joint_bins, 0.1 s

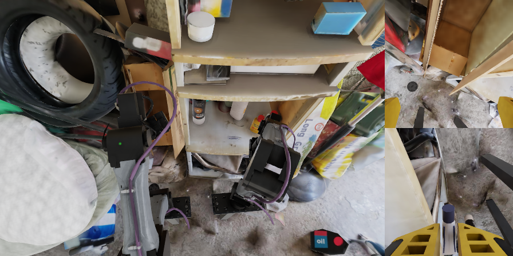R joints -31 81 44 -54 -3 73, 181 -248 542, 1 6 -100, -97 24 1, 11. L joints 3 55 83 -81 0 -20, 202 160 816, 61 3 -79, 32 -93 21, 84. Camera -127 35 1349, 51 -3 -86, -8 -100 -2

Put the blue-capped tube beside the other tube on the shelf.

134 130 132 129 129 132 10 128 128 128 128 128 128 232
